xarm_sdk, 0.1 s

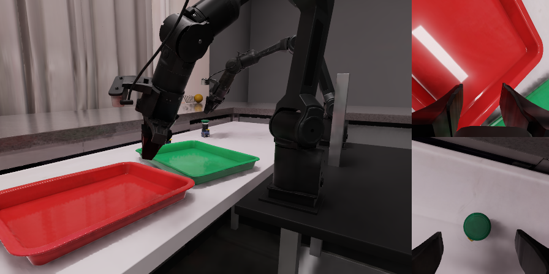R 488 -166 124, 50 11 -86, 26 -97 3, 72. L 235 456 110, 46 -3 -89, 64 -68 36, 40. Camera -120 795 224, 53 -82 -19, -84 -55 1
right.set_servo_cartesian([487.9, -166.1, 124.5, 177.9, -30.7, 15.9])
right.set_gripper_position(610)
left.set_servo_cartesian([234.7, 455.7, 110.1, 157.8, -17.0, 50.1])
left.set_gripper_position(340)

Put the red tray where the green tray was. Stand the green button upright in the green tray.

right.set_servo_cartesian([492.0, -166.0, 125.4, 179.1, -31.1, 15.0])
right.set_gripper_position(616)
left.set_servo_cartesian([213.3, 483.9, 103.3, 158.7, -16.3, 61.5])
left.set_gripper_position(348)
